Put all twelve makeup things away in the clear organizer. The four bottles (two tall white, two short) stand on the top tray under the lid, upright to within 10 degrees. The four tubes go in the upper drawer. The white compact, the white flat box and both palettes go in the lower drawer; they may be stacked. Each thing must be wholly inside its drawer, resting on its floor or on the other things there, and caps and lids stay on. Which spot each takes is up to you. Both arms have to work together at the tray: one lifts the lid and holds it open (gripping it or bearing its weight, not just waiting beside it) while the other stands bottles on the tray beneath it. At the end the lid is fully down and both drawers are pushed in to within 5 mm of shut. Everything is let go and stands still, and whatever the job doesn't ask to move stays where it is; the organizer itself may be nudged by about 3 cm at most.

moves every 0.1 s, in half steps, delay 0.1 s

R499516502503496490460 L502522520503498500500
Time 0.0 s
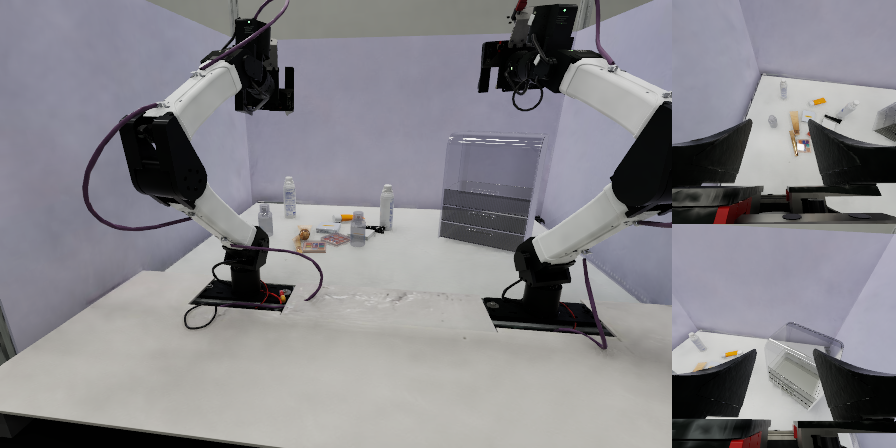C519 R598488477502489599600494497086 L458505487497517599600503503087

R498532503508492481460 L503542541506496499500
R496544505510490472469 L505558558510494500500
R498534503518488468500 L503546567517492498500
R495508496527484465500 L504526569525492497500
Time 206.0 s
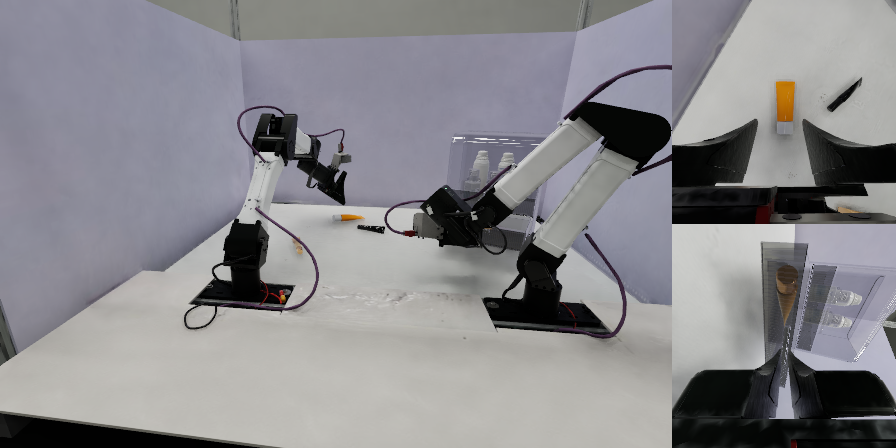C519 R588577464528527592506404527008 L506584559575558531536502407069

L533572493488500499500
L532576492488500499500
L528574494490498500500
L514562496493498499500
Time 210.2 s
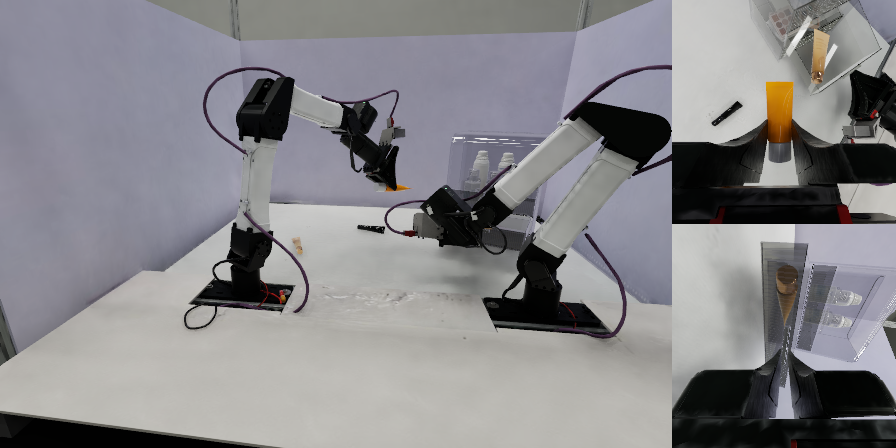C519 R588577464528527592506404527008 L545558499576562520540480411033

L548464469500486490490
L555464462501488488490
L559466468500486487490
L566466465499486489490
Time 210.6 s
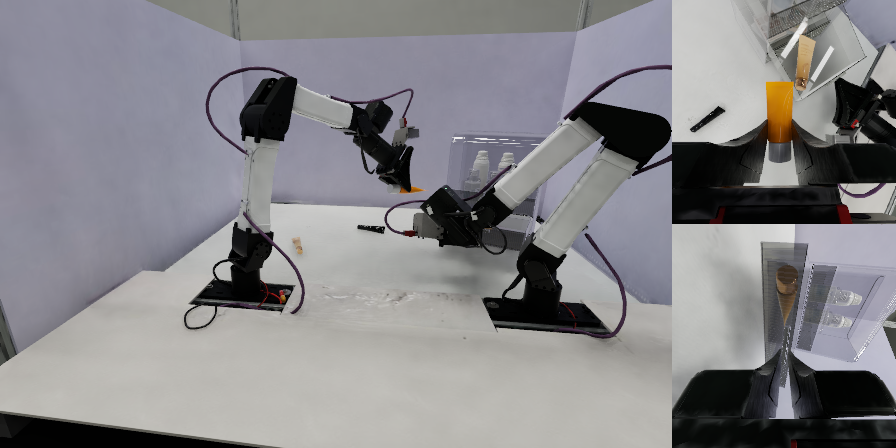C519 R588577464528527592506404527008 L552558492576561520541477412033

L554468477500486490490
L564472477500488490490
L574474484500486487490
L588470485500486487490
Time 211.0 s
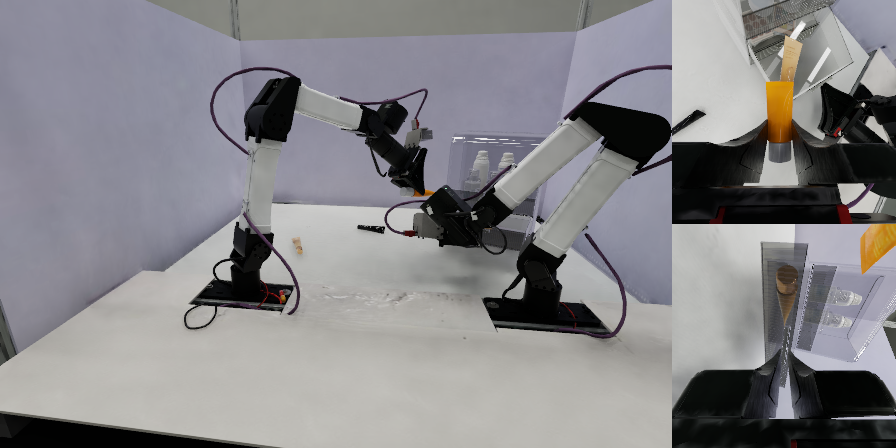C519 R588577464528527592506404527008 L562559484576562520543474414033

L572466493501488486490
L579466491501490486490
L581466495501488486490
L595466496501488486490
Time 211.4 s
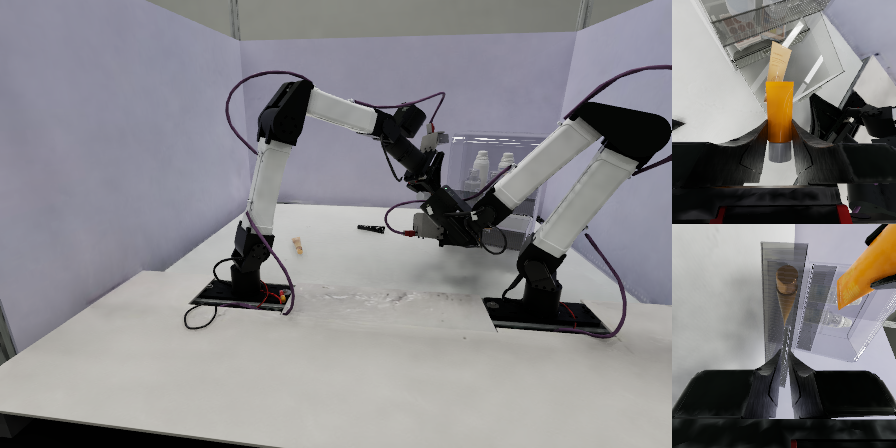C519 R588577464528527592506404527008 L573560480576562519544472415033

L577468500503488487490
L578474495501490488490
L579474496501490488490
L597472500501488486490
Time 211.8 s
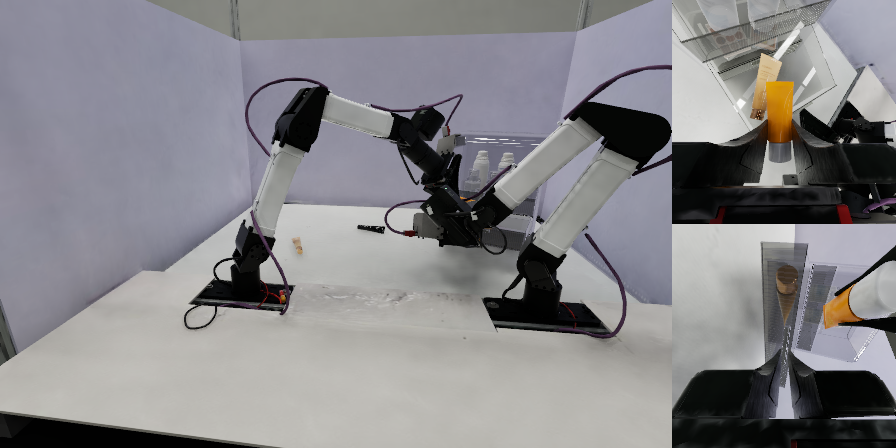C519 R588577464528527592506404527008 L583561478577561520545470416033

L573478504500490490490
L571486497499490492490
L571486497498490493490
L579480496499490492490
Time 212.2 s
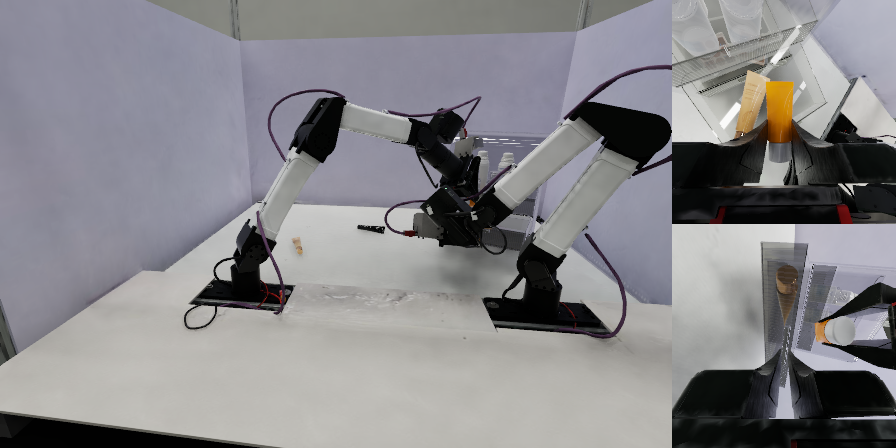C519 R588577464528527592506404527008 L595563476578559520545468416033

L568480501501490493490
L551494494498492496490
L537498496500492497490
L531498499500492497490
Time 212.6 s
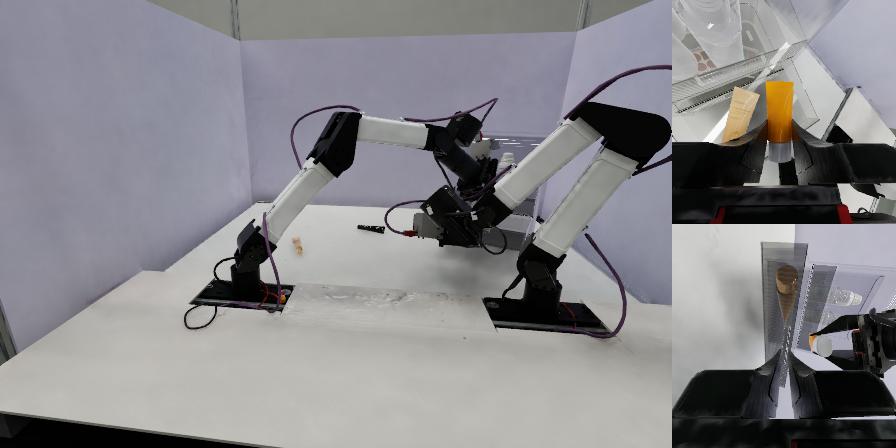C519 R588577464528527592506404527008 L605566475579559520546467417033

L527494501501492496490
L524488501501492493490
L520484501501494493490
L522480502502494491490
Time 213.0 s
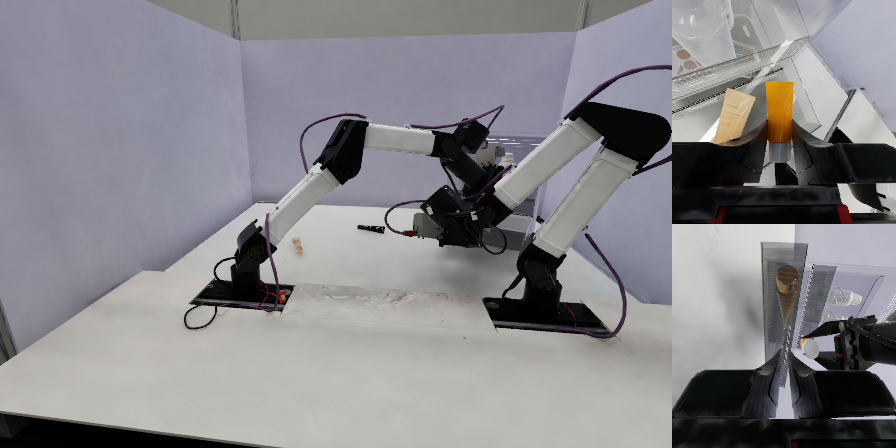C519 R588577464528527592506404527008 L608569474578560520547467418033

L525476504502494491490
L525478504503494492490
L522478502503494492490
L514478501502494494490
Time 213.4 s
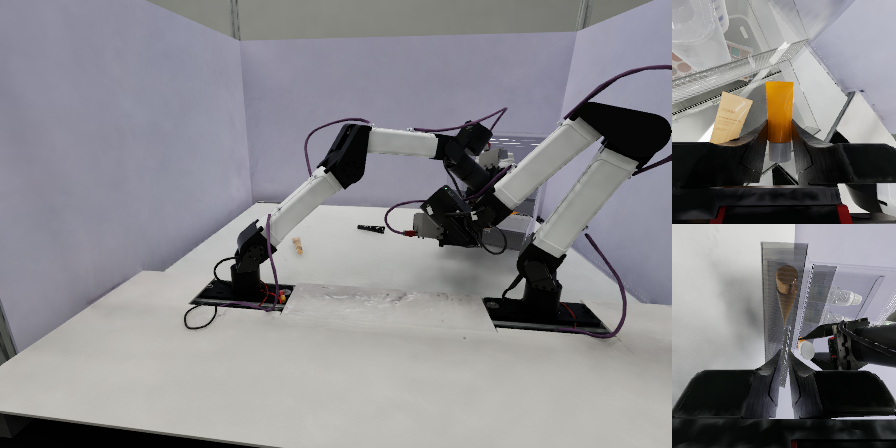C519 R588577464528527592506404527008 L610570474578559520546466418033

L509476502502494494490
L508472503502494494490
L508470506503494492490
L508470506503494492490
L508470506503494492490
L508470506503494492490
L508470506503494492490
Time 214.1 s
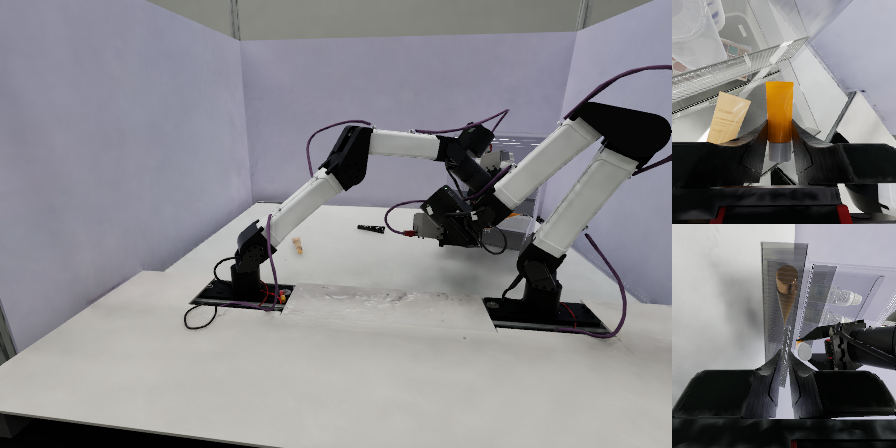C519 R588577464528527592506404527008 L610571474578559521547466419033

L506470505503496492490
L508474503502498494490
L504480501
L503482502
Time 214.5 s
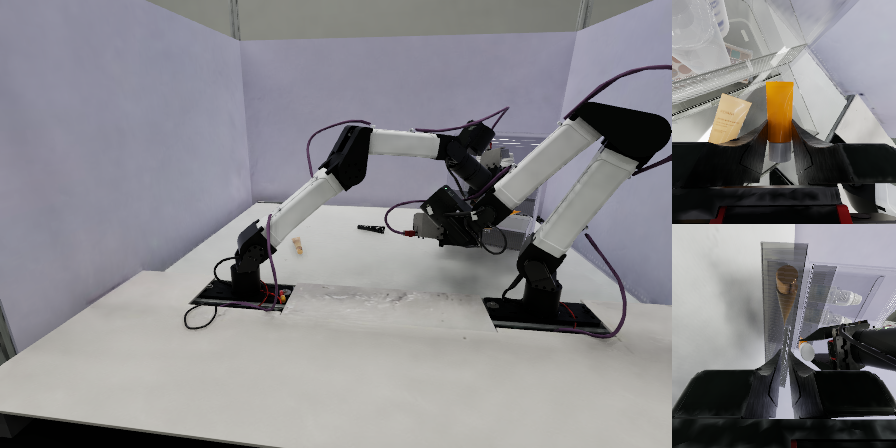C519 R588577464528527592506404527008 L611568475579557522548466419033

L500494500
hold
hold
L502524497498494499490
L508546493497490498490
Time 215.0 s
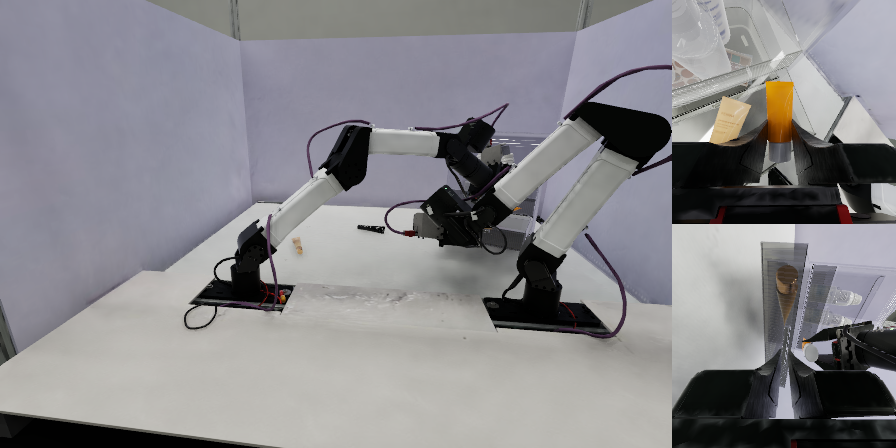C519 R588577464528527592506404527008 L612569475579557523548466419033

L510568490494486498490
L511570489494484495490
L516542492497486490490
L517528501499490489490
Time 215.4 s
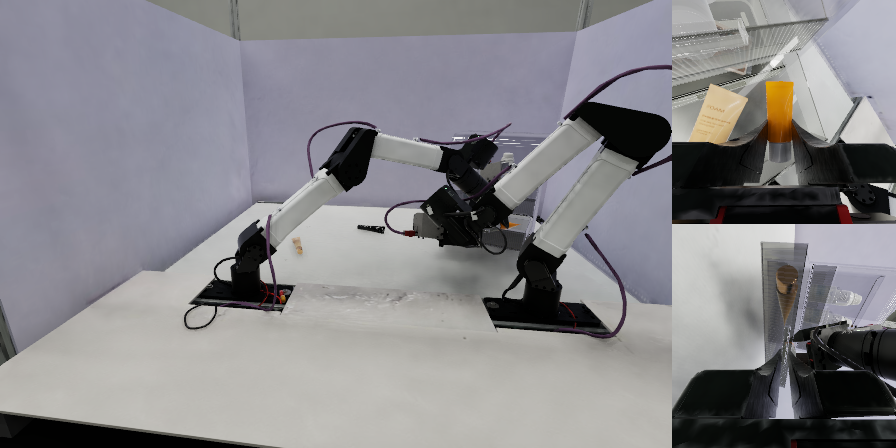C519 R588577464528527592506404527008 L612580472576560525553465423033

L513514506500494490490
L511512506501496493490
L505522504
L502528501
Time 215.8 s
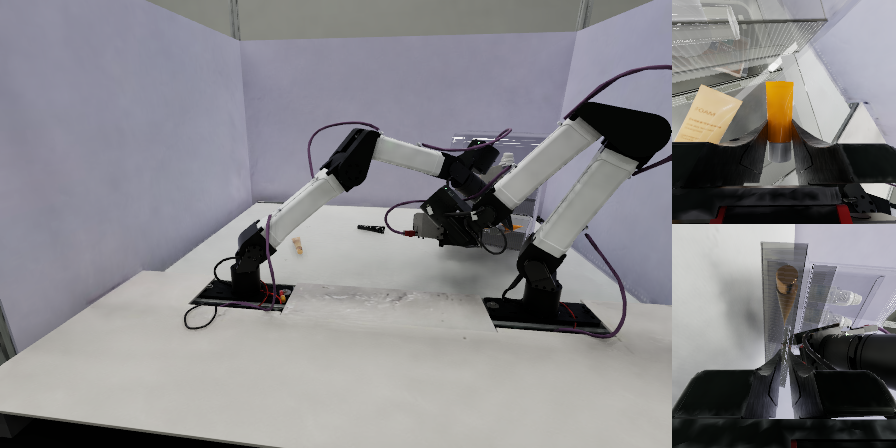C519 R588577464528527592506404527008 L614579472579556527553462424033

L499528504502498501514
L498530503500498503512
L496528502500500503511
L494530501
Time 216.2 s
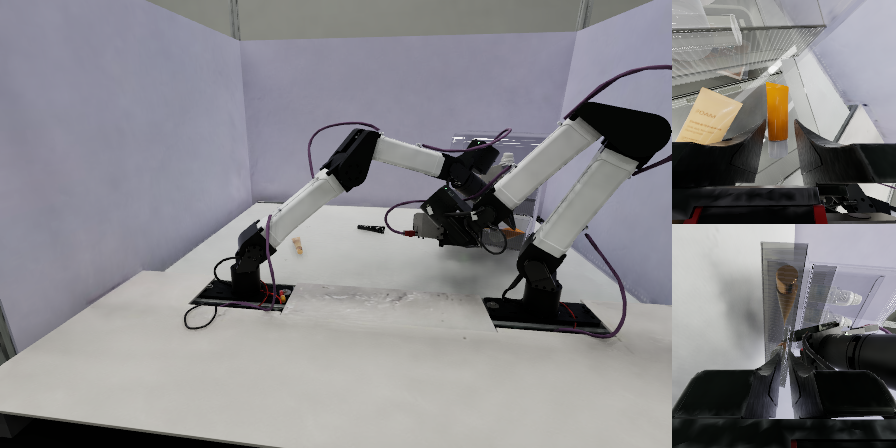C519 R588577464528527592506404527008 L615579472579554528553462424044

L493532499
L493534499498500506500
L488496506498500506500
L483458515
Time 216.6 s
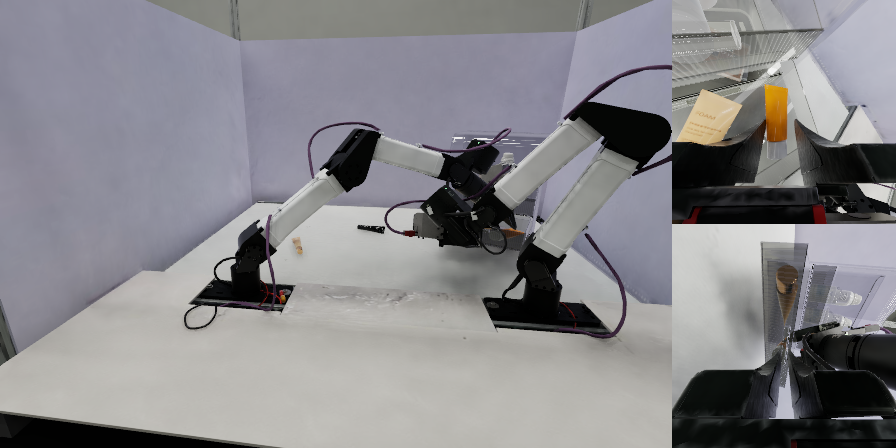C519 R588577464528527592506404527008 L615578472579554528553462424044

L474424520499498504508
L470394522500498503508
L436426526501490508506
L406452528503484512500
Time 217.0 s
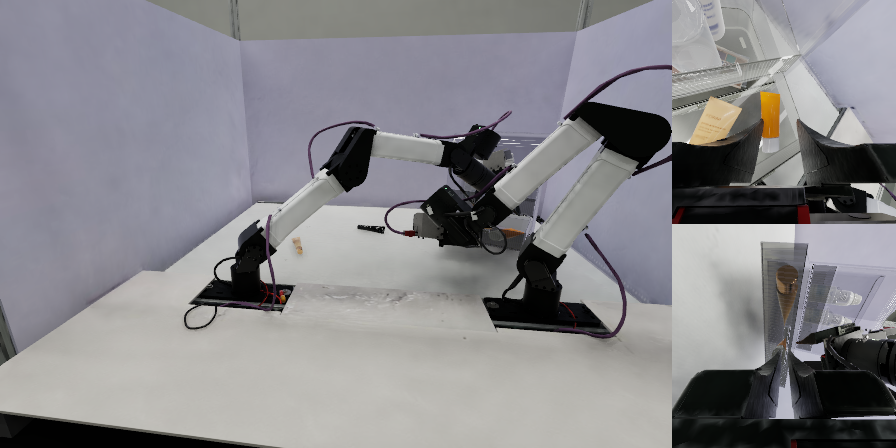C519 R588577464528527592506404527008 L613567474579554529554462425051

L385468526504478514500
L411466522504482508500
L420452526508480499500
L421458529510476497500
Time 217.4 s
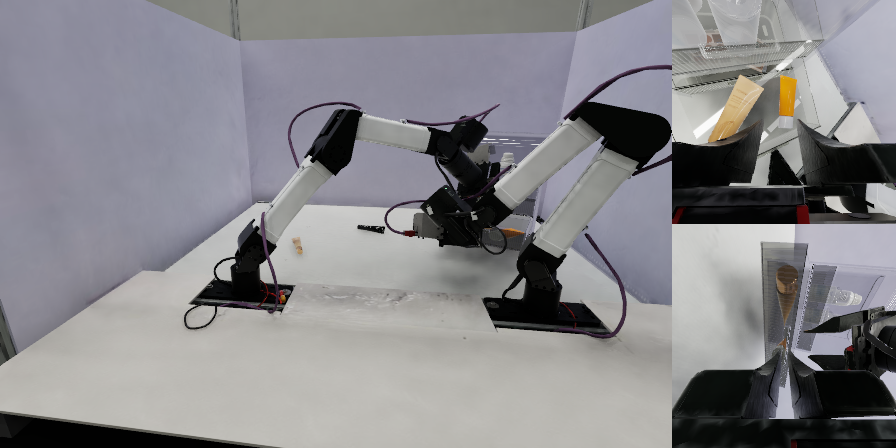C519 R588577464528527592506404527008 L602564475574557535561466428051

L397478531508472503500
L418472529507476501500
L420462534510474497500
L416462533510474497500
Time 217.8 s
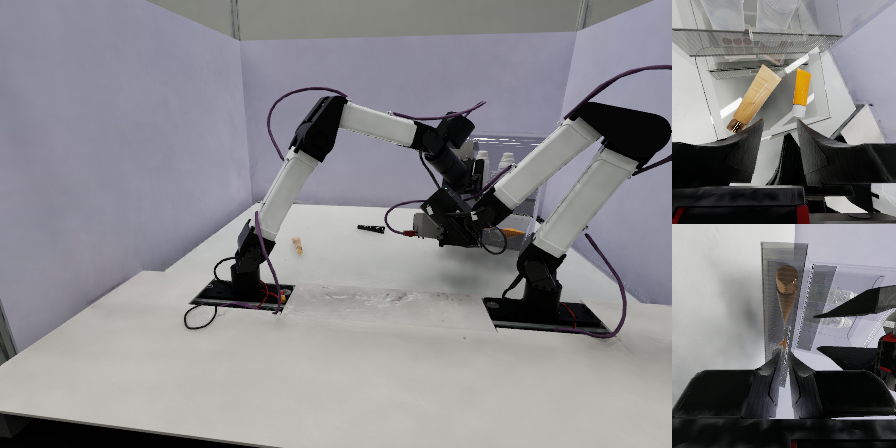C519 R588577464528527592506404527008 L589563477568559545569470434051

L397474531509470502500
L415476527507476501500
L414474529508474499500
L410478530510474500500
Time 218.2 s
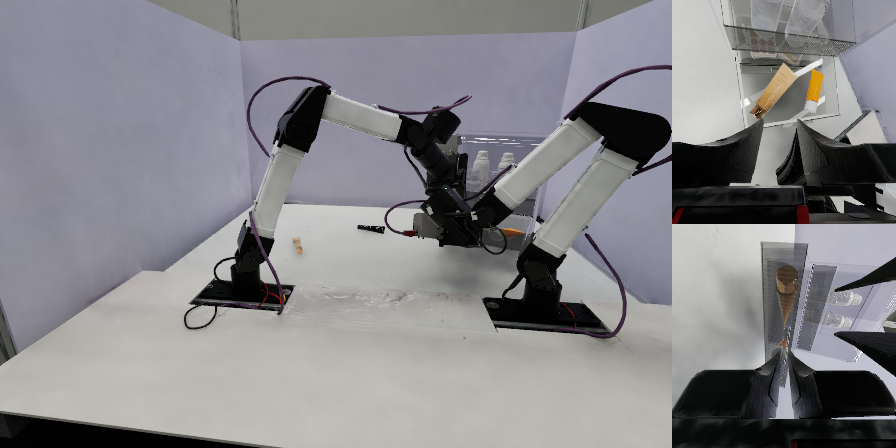C519 R588577464528527592506404527008 L579560478563558552575472440051

L392488527509470505500
L412486527508476503500
L409482528508474503500
L405488527506474505500
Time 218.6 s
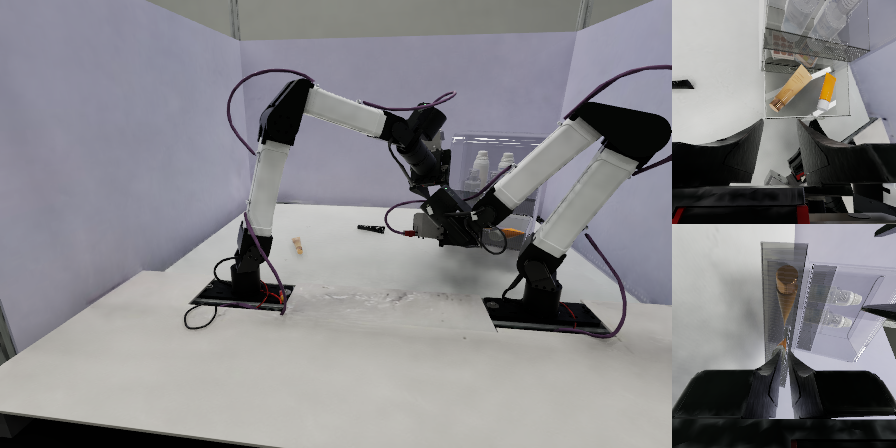C519 R588577464528527592506404527008 L567557481556556561581475448051

L386500525507470508500
L404500521507476508500
L401502521505474509500
L397508521504472511500
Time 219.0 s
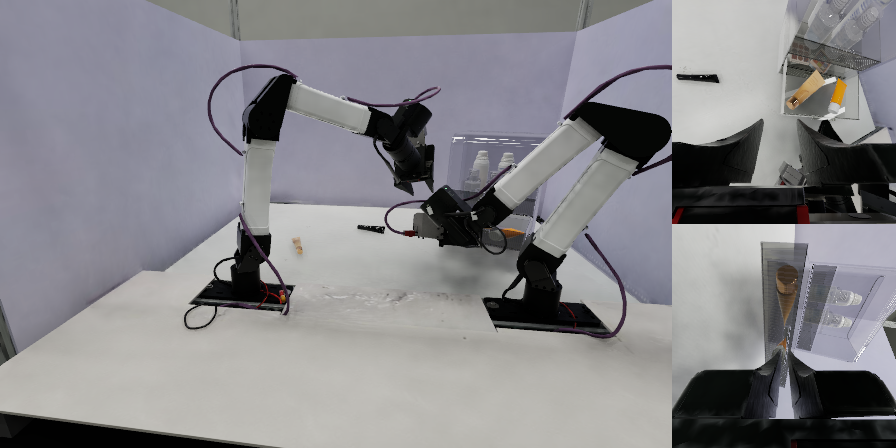C519 R588577464528527592506404527008 L558554483551554567586476454051

L381520521503470515500
L397522518502474514500
L394520518503474512500
L392524517502472514500
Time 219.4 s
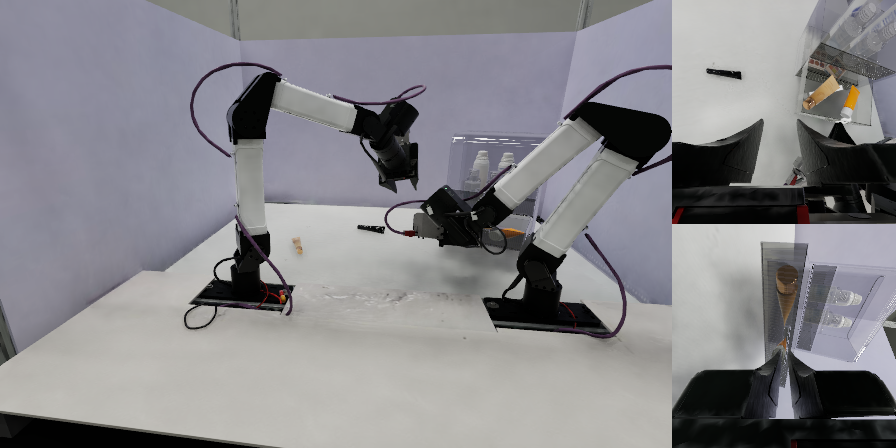C519 R588577464528527592506404527008 L545555485541553574591479464051

L377534517502470517500
L398528516502474514500
L396530515502474514500
L395536514500474516500
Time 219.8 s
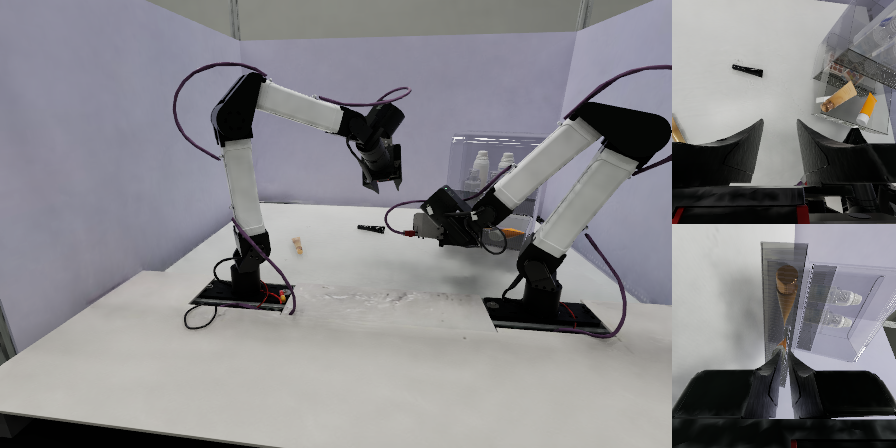C519 R588577464528527592506404527008 L533556487532553578595481474051

L380546513501472518500
L397538511499476517500
L397536511499476517500
L396538509499474517500
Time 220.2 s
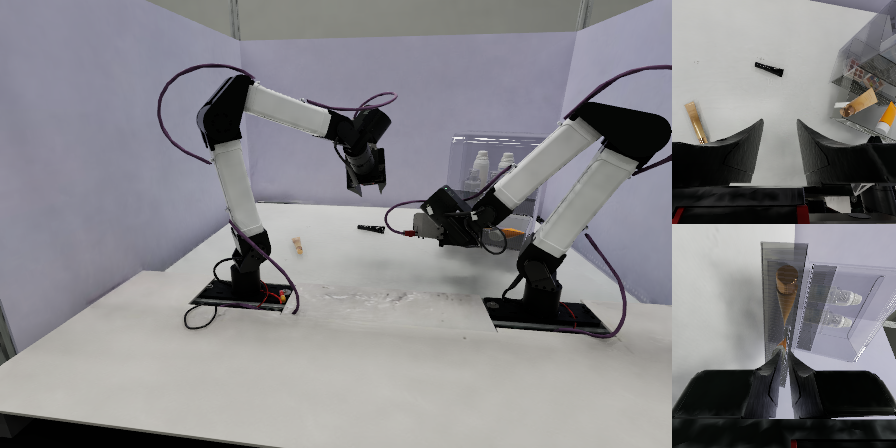C519 R588577464528527592506404527008 L523558489524553581597484482051

L380548510498470519500
L398544506498476519500
L398540506499476517500
L395542507499476517500
